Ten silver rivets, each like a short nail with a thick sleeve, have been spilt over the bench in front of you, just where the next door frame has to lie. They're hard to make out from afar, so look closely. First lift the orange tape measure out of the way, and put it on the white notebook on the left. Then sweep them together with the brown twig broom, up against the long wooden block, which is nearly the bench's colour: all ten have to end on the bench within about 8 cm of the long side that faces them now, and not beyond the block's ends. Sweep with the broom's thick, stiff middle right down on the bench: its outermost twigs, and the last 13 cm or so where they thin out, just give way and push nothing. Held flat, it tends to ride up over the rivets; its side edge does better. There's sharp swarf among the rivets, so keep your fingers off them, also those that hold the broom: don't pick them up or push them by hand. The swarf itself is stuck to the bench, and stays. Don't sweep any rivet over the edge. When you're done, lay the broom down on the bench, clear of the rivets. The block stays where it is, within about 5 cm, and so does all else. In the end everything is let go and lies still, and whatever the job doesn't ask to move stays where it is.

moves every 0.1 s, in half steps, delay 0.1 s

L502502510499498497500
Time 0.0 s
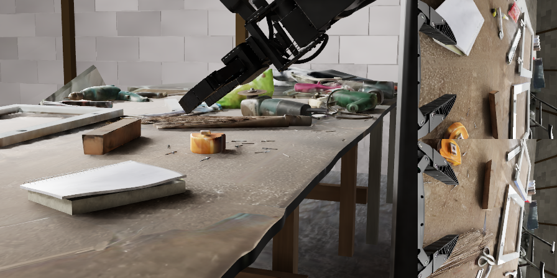C509 R509529641419559505506499600106e630440637 L489532528426562525532499595106e600440488

L505504522500496496500
L507506547500494491500e485510493
L512508562499492488500e477516492
L511506577499494488500
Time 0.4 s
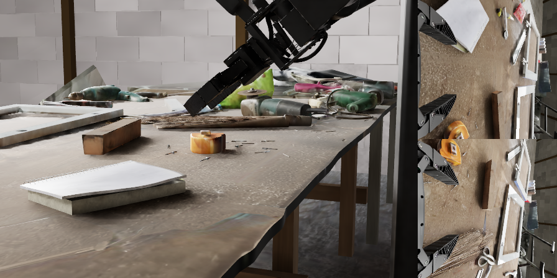C509 R509529641419559505506499600106e630440637 L491534532428566521527499596106e600442489

L513508578499494487500
L511506577499492487500e478528525
L510506575499490488500e471530520
L511508577499494488500
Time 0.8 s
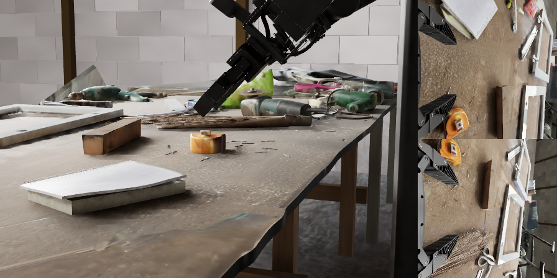C509 R509529641419559505506499600106e630440637 L494537546434574515520498598106e596446494

L514512576499492487500
L513510574499490487500
L513510574499492487500e465530539
L512512571499492487500e458530531
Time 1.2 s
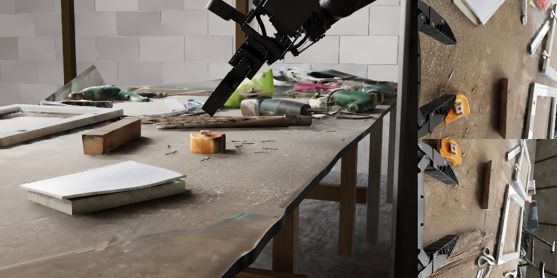C509 R509529641419559505506499600106e630440637 L498539561441580510513498599106e593452505

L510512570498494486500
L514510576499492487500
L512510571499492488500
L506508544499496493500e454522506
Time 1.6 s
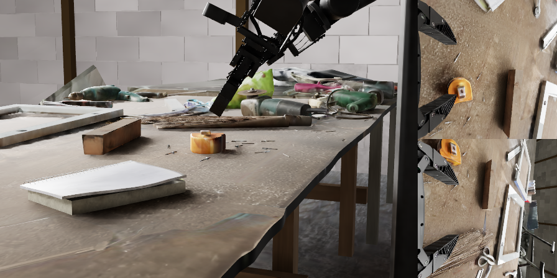C509 R509529641419559505506499600106e630440637 L501542574449586505507499600106e586456513

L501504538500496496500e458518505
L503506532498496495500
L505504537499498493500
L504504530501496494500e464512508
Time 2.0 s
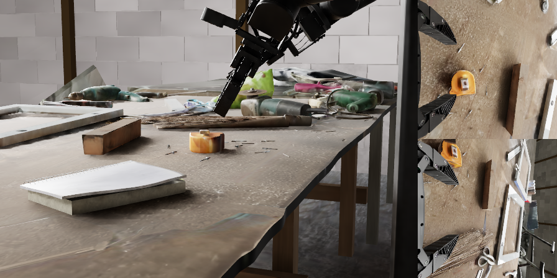C509 R509529641419559505506499600106e630440637 L503543582453588502503499600106e579460515

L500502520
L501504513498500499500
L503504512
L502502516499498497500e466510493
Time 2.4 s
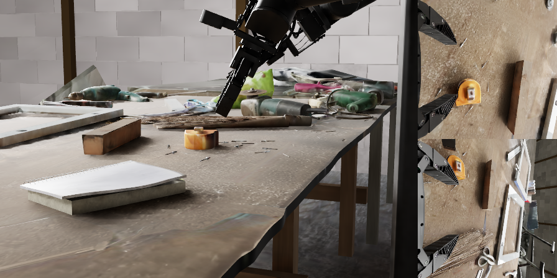C509 R509529641419559505506499600106e630440637 L503544586455589501501500600106e574461516

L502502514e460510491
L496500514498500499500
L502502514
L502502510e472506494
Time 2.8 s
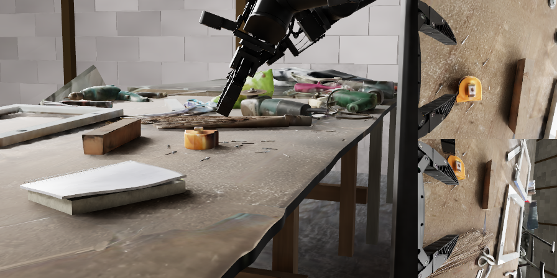C509 R509529641419559505506499600106e630440637 L504544588457590500500500600106e569462516

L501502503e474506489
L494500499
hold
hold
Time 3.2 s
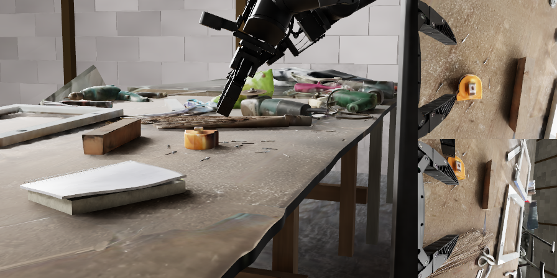C509 R509529641419559505506499600106e630440637 L504544589457590500500500600106e566463516

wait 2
R503504508499500497500 L497502512
R505508518500500496500 L492504523501502498500
R509512539500498489500 L482506545e453506527
R512518551499498487500e492494547 L474510558500504500500e430506534
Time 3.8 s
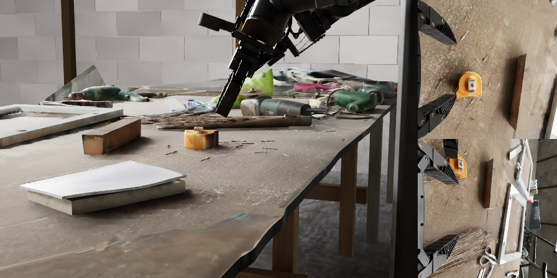C509 R510530643421561505506500600106e630440639 L503545592458591500500500600106e563463518

R512518562502500486500e490494552 L468516556499506502500
R514522563501498483500 L468524543
R514520563500498485500 L469540521
R511518564500498485500 L468548508
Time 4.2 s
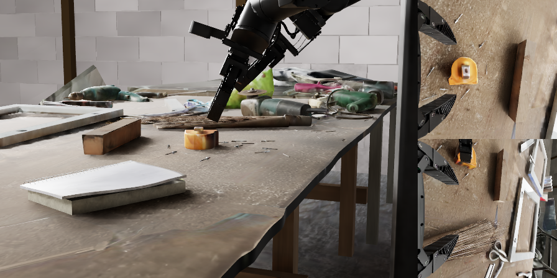C509 R513535654429570504505500600106e628439647 L498550602459591501502500600106e550464524

R516524562499500482500 L477544498
R515522566500500485500 L479534497
R515520566500498485500 L487518501499502502460
R515522559500498485500 L491504500499502502460
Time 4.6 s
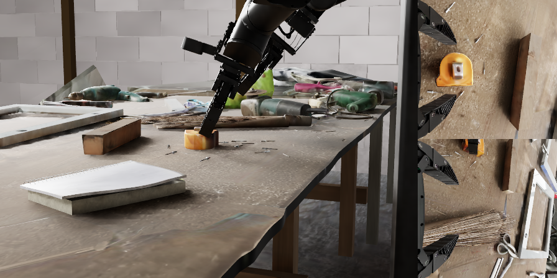C509 R517540666438578502504500600106e625439654 L494558602458591501502500600104e541463527

R505512542502500490500 L499500502500502500460
R508510532501500492500 L500500500500500500462
R508510530499500493500 L500500500502500501476e483498494
R507510534499500493500 L500500500502500501476e480498496
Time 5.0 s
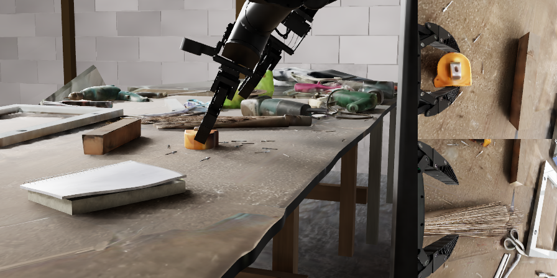C509 R519543674444583502503500600106e622439659 L494558603458591501503500600076e540462527

R506510527501500494500 L500500500500502500476
R503506519
R502506514500500496500
R502504514
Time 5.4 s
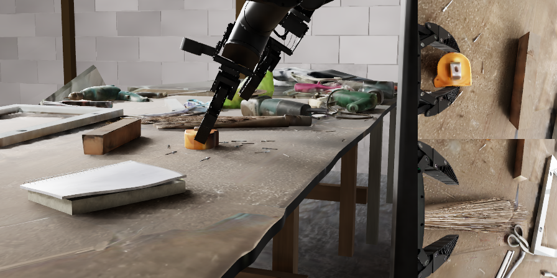C509 R520544678447585502503500600106e620439661 L494558603458591502503500600076e538462527

R502502516500500496500
R504504515 Le481496498
R502504514501500498500 Le480496500
R501504512501500498500
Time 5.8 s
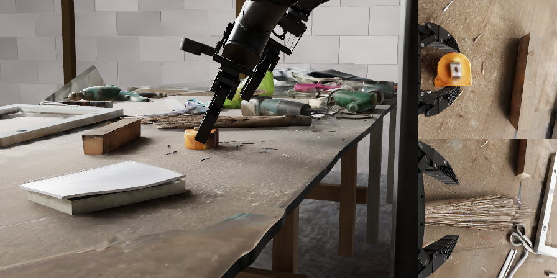C509 R521545681449586501503500600106e619439663 L494558603458591502503499600076e536462526

R499502506
hold
hold
hold
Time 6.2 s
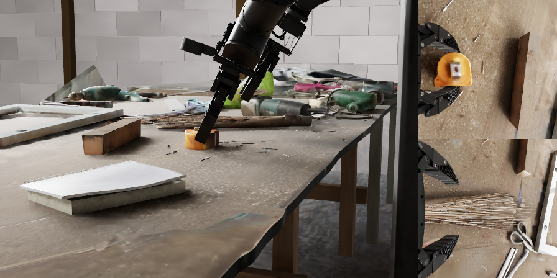C509 R521546682450586502503500600106e618439663 L494558603458591502503500600076e535462526

hold
hold
L499488497
L498478495
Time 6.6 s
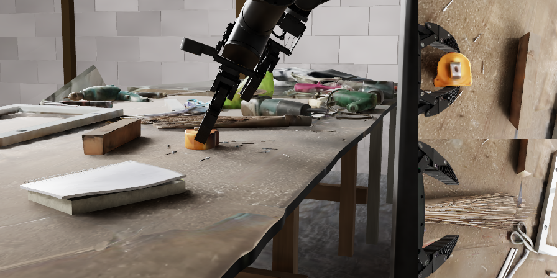C509 R521546682450586502503500600106e618439663 L494558602458591501503500600076e535462526

L496452498
L496432498
L491432491
L488440484504502502490
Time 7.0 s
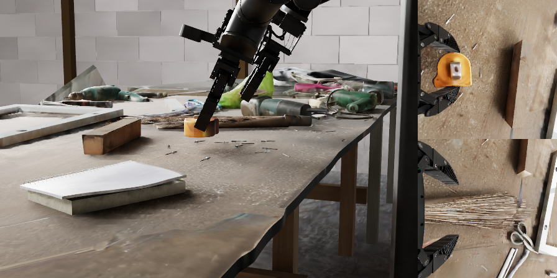C509 R521546682450586502503500600106e618439663 L494549599458591500503501600076e533462519

L483462464502504501490
L478476451502506501490
L475488438
L477490439502506501490
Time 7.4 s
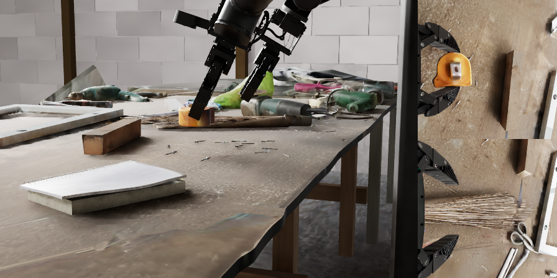C509 R521546682450586502503500600106e618439663 L491543590458591501506501600076e531461508

L479490440502506501490
L477490439502506501490
L477490439504506502490
L476492437
